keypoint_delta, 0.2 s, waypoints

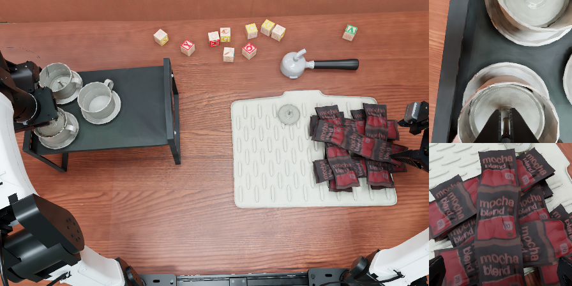R 398 757 286, -59 77 24, 39 1 92, 83. L -382 681 320, -7 97 25, 96 0 26, 6. Camera 895, -3 94 35, 100 3 0

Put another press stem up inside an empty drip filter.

R500500500502499504499499495 L500511499496499498508499502
